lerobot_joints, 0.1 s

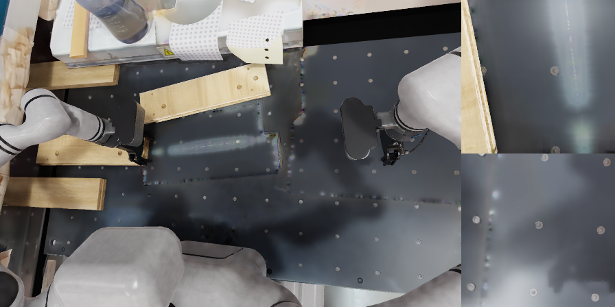R joints 30 66 -101 -92 -104 -100 113, 303 -341 67, 0 0 -100, 99 11 0, 62. L joints -46 -66 131 94 98 79 -136, 306 254 18, 0 -4 -100, -100 -1 0, 62. Camera 150 -192 751, 18 26 -95, 5 -96 -26
{"right_j1.pos": 30.5, "right_j2.pos": 65.8, "right_j3.pos": -101.1, "right_j4.pos": -91.9, "right_j5.pos": -104.2, "right_j6.pos": -99.9, "right_j7.pos": 113.3, "right_grip.pos": 100, "left_j1.pos": -45.9, "left_j2.pos": -65.5, "left_j3.pos": 130.7, "left_j4.pos": 94.3, "left_j5.pos": 98.0, "left_j6.pos": 79.4, "left_j7.pos": -136.3, "left_grip.pos": 100}

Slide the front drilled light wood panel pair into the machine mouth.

{"right_j1.pos": 30.5, "right_j2.pos": 65.8, "right_j3.pos": -101.1, "right_j4.pos": -91.9, "right_j5.pos": -104.2, "right_j6.pos": -99.9, "right_j7.pos": 113.3, "right_grip.pos": 100, "left_j1.pos": -41.3, "left_j2.pos": -62.2, "left_j3.pos": 128.4, "left_j4.pos": 93.1, "left_j5.pos": 97.6, "left_j6.pos": 79.3, "left_j7.pos": -130.0, "left_grip.pos": 100}
